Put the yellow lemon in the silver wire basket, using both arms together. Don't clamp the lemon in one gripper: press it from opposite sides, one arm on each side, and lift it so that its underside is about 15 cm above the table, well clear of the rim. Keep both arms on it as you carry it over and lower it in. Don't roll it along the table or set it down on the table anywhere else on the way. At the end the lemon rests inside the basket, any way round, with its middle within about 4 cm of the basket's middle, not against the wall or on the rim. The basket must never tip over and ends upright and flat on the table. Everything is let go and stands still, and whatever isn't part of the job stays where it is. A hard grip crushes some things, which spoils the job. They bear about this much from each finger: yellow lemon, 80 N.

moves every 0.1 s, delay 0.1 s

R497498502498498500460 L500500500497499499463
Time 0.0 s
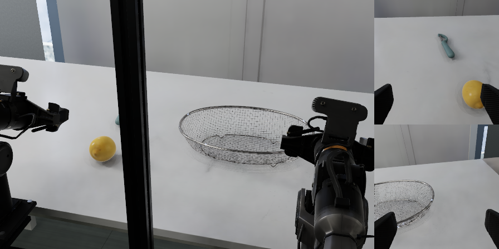C528 R567601432524524594596506473100 L428607468531538587594498467100

R493496503496496500460 L501501500494499497463
R487493508493492501460 L502501501489497494477
R482488512491489500460 L503501502485495491495
R476491519488486500460 L504502503482494489500
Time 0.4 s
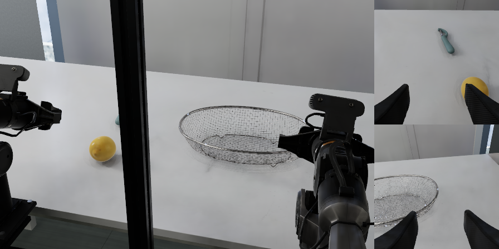C528 R563601434517532593598506480035 L428608468530546583595493470063

R473496523487484499466 L506504504479493488500
R470498527487484499482 L507505505478491487500
R469497531489485498500 L507505506478491487500
R466495534490485498500 L508505508479490488500
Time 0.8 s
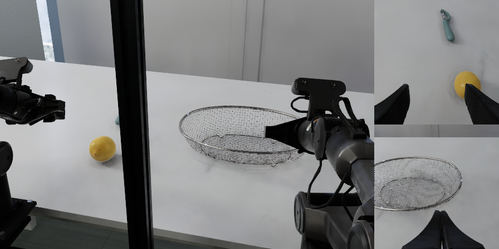C528 R554603441500550587600504498000 L430610469529562573595477482063

R463494537490485498500 L508505508479490488500
R458495539490484497500 L508505510478488488500
R455496540490484496500 L510505510477489489500
R449499540489483495500 L510506512477487489500
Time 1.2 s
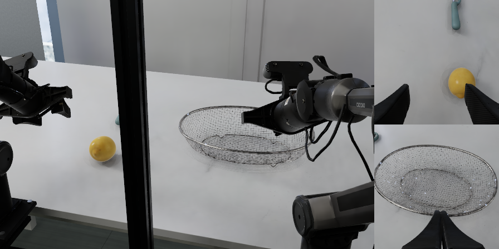C528 R541604453486563577599504515000 L432612472529576559594465499063

R444502540488482495500 L510507513477486489500
R438507536487481494500 L510508514477486490500
R434510532487481494500 L511508514476486490500
R430512527487482494500 L511508514476485491500
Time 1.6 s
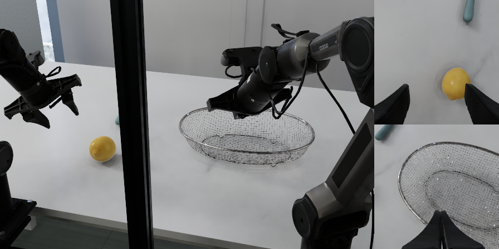C528 R522607466476575561594502535000 L435615476529586541589459523063

R429514523487482493500 L511508514477485491500
R428516516487483492500 L510509514477485492500
R428517511488482492500 L510510513477485493500
R429518503488483492500 L510510513478485493500
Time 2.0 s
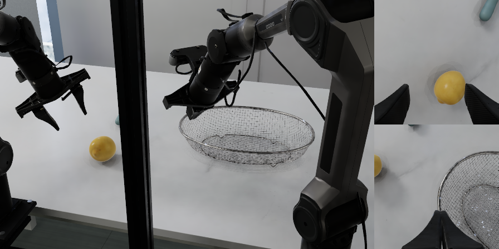C528 R498613473472585544585501553000 L438618480530593522580463547063

R430519498489483492500 L510510512478485494500
R436519492490484492500 L510509511479487495500
R442518488491485492500 L509509510480488495500
R454515487492488493500 L508507508484489496500
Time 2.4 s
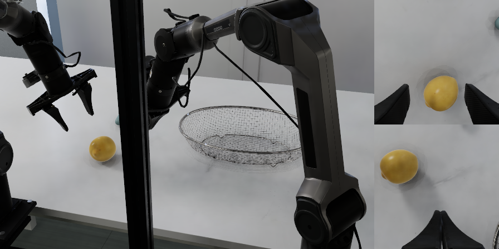C528 R476620473473592527574502567000 L441622485531595506571473565063

R462513487494490494500 L507506505486490497500
R473508489496493496500 L505504504489493497500
R481505492497495497500 L504503503492495498500
R490501496498497498500 L503502501495496498500
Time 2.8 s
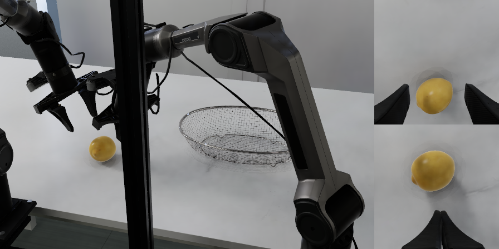C528 R465625469476595519568502574000 L442624487532595497565480573063

R495499499 L503500500497497498500
R498498500 L503500500498498499500
R498497500 L502500499498499499500
R498497500 L502500499
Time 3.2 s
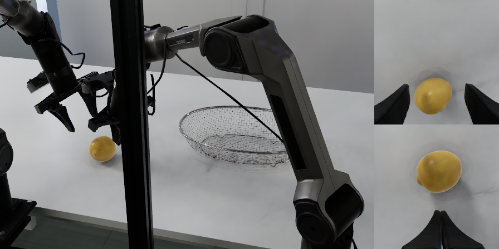C528 R465625468477596518567502574000 L442624487533595497564481574063

R498497500 L502500499
R498498500
hold
hold
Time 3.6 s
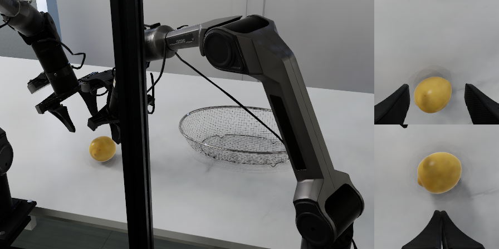C528 R464624469477596518567502574000 L443624487533594495564481575063

hold
hold
R500507501 L501507501500500500460
R500514501 L502514501500500500460
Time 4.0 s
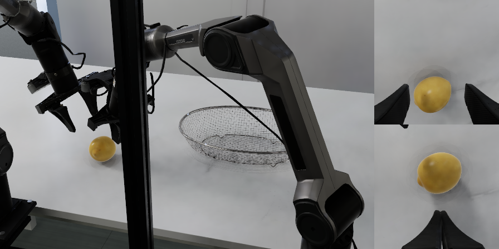C528 R464625468477596518567502574000 L443624486533594495564482575048

R499526502 L503526502500500500460
R499537502501500500500 L504536502500500500471
R497537503 L505536500501500500486
R496533504 L506532497
